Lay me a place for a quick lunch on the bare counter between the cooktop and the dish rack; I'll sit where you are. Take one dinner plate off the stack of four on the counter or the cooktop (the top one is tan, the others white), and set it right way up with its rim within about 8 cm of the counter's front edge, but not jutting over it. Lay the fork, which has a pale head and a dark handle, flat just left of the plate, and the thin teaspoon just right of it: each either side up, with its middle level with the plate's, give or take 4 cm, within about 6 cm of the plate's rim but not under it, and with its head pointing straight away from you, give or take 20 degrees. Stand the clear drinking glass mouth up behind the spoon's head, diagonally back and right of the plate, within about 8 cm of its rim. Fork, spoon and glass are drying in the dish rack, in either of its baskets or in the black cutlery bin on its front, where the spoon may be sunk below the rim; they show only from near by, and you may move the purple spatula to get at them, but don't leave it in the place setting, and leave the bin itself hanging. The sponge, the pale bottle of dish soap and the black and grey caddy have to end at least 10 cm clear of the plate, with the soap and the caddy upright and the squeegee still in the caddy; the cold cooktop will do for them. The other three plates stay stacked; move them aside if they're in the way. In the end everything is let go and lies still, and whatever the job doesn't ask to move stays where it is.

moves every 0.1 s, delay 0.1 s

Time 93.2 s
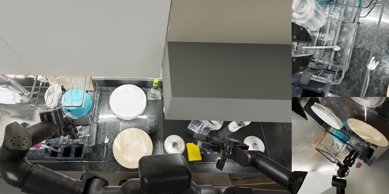C564 R565766317405508530476418448098e647695245 L399797327500600500522500402024e395664274

L499509499
L499508500
L500508500
L500508500
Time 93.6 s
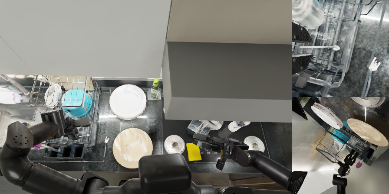C564 R565766317405508530476418448098e647695245 L399800327500600500522500402024e395667275

L500505499
L500502500
hold
hold
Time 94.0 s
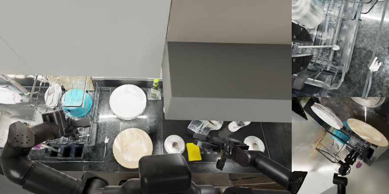C564 R565766317405508530476418448098e647695245 L399802326500600499522499402024e395668276

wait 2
L500503501
L501506501
L501507500
L501507500500499500500
L502507500
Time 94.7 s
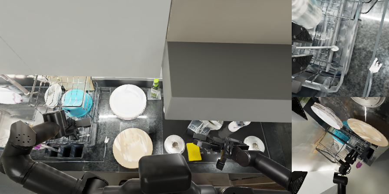C564 R565766317405508530476418448098e647695245 L399804327500600500522500402024e395669277

L501507499
L501507499
L501507500
L501506500500499500500
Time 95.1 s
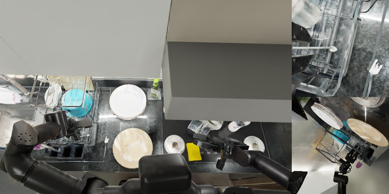C564 R565766317405508530476418448098e647695245 L400806327500600500523500403024e395671278

L500507500
L500507500
L501507500
L501507500
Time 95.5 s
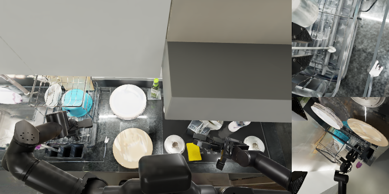C564 R565766317405508530476418448098e647695245 L400809328500600500523500403024e395673279

L501507500
L500506499
L500505500
L500504500
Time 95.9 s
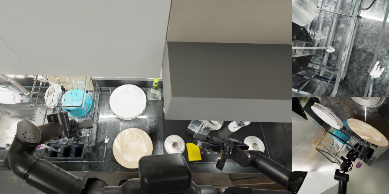C564 R565766317405508530476418448098e647695245 L400812328500600500524500403024e396675280

L501504500
L501504500
L500504500
L500500500
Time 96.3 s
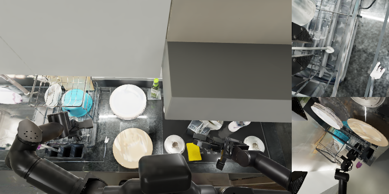C564 R565766317405508530476418448098e647695245 L400812328500600500524500403024e396676281

L500500500
hold
hold
L500499501500500500475
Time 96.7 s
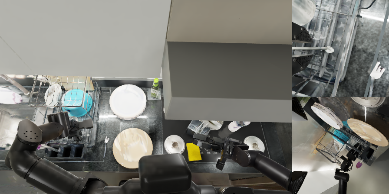C564 R565766317405508530476418448098e647695245 L400813328500600500524500403024e396676281

L500499501500500500475
L500499501500500500484
L500499500500500500495
L500499500500500500495
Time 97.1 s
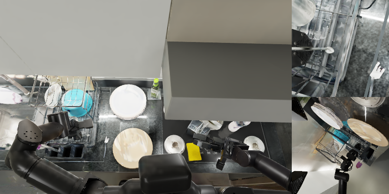C564 R565766317405508530476418448098e647695245 L400812328500600500524500403006e396675281

L500500500500500500495
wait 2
L500483499
L500465499
L500454505
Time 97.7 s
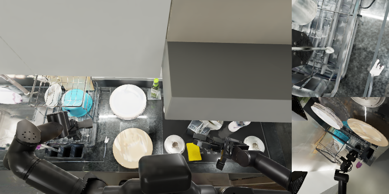C564 R565766317405508530476418448098e647695245 L400808327500600499523499403006e396672279

L500452507
L500452506
L500452506
L510456504502497500495e502476480
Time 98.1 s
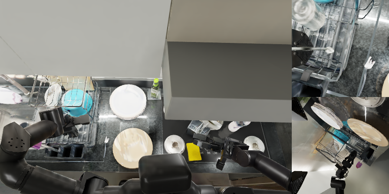C564 R565766317405508530476418448098e647695245 L400791327500600499524499403006e395661272

L520459503502494500495e504478483
L531479500502492500495
L534496500502491501495
L538507495500491500495
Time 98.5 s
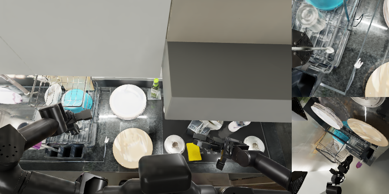C564 R565766317405508530476418448098e647695245 L408779327499600501535501406006e397654268

L526507496499495499495
L526507496499495499495
L531509495500491500495
L538510494500491499495e503514518
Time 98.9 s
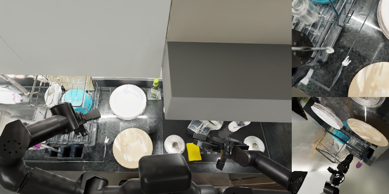C564 R565766317405508530476418448098e647695245 L420781326500600501546501411006e398656272

L525507495499495500495e502511512
L525508495499494499495
L532509494500491500495
L535510494499491500495
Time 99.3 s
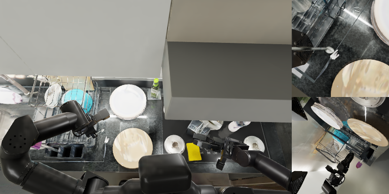C564 R565766317405508530476418448098e647695245 L432784324500600501557501418006e400660278

L523507497499494500495
L522507498500494500495
L530508497500491500495
L535509495500491500495
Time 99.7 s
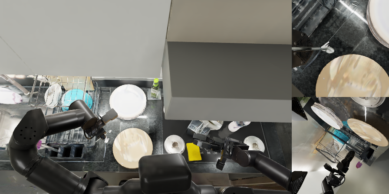C564 R565766317405508530476418448098e647695245 L443787322500600500567500425006e404661286

L522507497500494500495
L523508496499494500495
L530509496500491500495
L535509495500491500495
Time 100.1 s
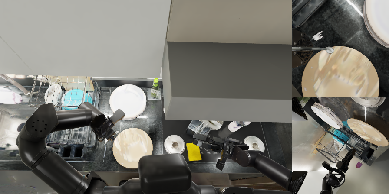C564 R565766317405508530476418448098e647695245 L455790321500600500576500435006e410663293

L523507494499494500495
L524507494499495500495
L531508494500491500495
L536509493500491500495e515516516
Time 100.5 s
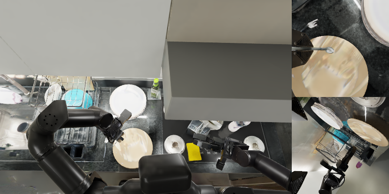C564 R565766317405508530476418448098e647695245 L466793319500600500583500445006e415665299

L524507493499495500495e509513511
L526508493499494499495
L531509495500491500495
L536510492500491500495
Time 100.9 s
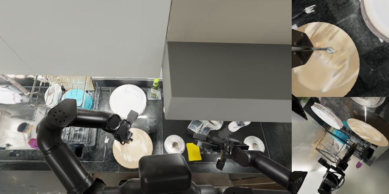C564 R565766317405508530476418448098e647695245 L477796318500600501590500456006e420670304

L525507492499495500495
L525507492499494499495
L531508495500491500495
L537509492499491500495
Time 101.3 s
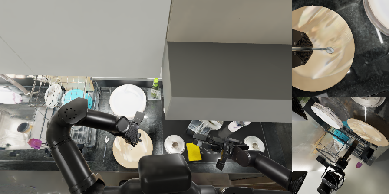C564 R565766317405508530476418448098e647695245 L489799316500600501594501467006e427675308

L526507494499494499495
L525507495500494499495e510521506
L531508495500491500495e514527507
L539509491499490499495
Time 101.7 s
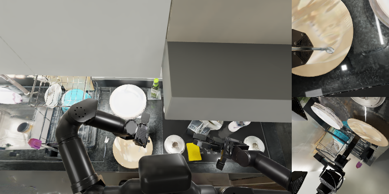C564 R565766317405508530476418448098e647695245 L500801315499600501598501478006e433682312

L526507493499494499495
L525507493500494500495e510528502
L531508495500490500495e513537501
L540511489498489498495
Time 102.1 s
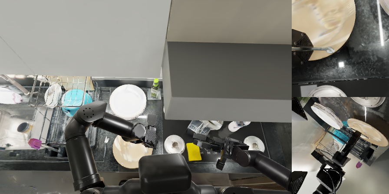C564 R565766317405508530476418448098e647695245 L511804313499600501600501491006e440691314

L526508492499493499495
L519512494499496499495e508531496
L516517497500496500495e505536493
L512515494498496499495
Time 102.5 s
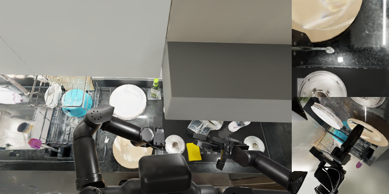C564 R565766317405508530476418448098e647695245 L521808312500600501600500500006e445702314

L507514494
L503514500
L501514499e499520494
L500508499e496519493
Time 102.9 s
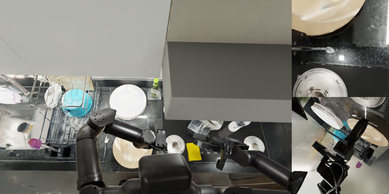C564 R565766317405508530476418448098e647695245 L524814311500600500600500502006e447710313

L500507497
L500507500
L500508501
L500509500
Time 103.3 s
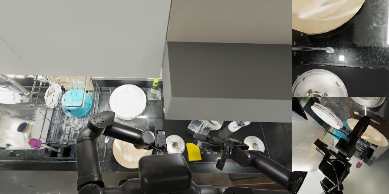C564 R565766317405508530476418448098e647695245 L524817311501600500600499503006e446714311

L500509499
L499507499e499511495
L499504500e498510496
L500502499
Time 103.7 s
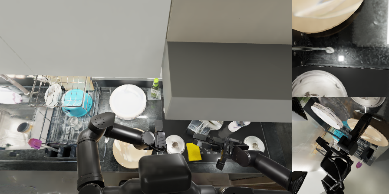C564 R565766317405508530476418448098e647695245 L524819310500600500600500502006e446716310

hold
hold
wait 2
L499500501501499501514
L499500501500499501510
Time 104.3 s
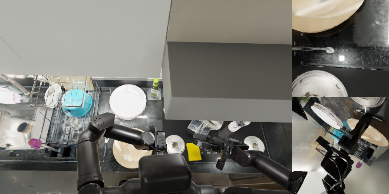C564 R565766317405508530476418448098e647695245 L524820311500600500600500503006e446717310

L501500499500500500507
hold
hold
hold
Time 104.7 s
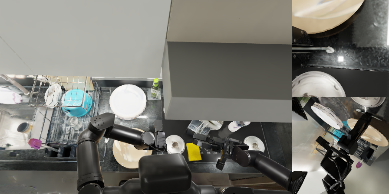C564 R565766317405508530476418448098e647695245 L524820311500600500600500503014e446717310

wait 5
L499476500
L499452500
L486447508503501498540
L469456512505501498540
